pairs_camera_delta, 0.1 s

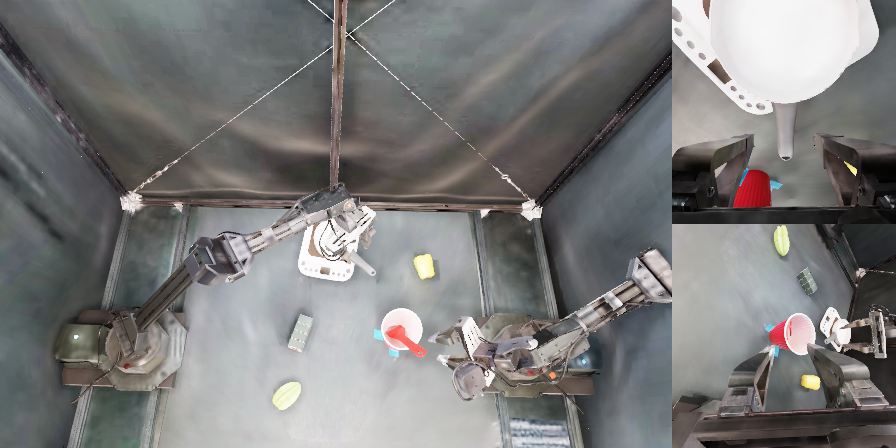R 229 281 1043, -71 16 68, -40 -89 -21, 44. L 54 76 1216, 16 58 80, 71 -63 32, 57. Camera 1233, 2 -42 -90

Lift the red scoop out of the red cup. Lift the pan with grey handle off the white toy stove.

R: position x=-5 y=+2 z=+4 rotation rx=+0.0 ry=+0.0 rz=-0.1 grip=-1 | L: position x=+1 y=+5 z=+5 rotation rx=+0.1 ry=+0.1 rz=+0.0 grip=-1
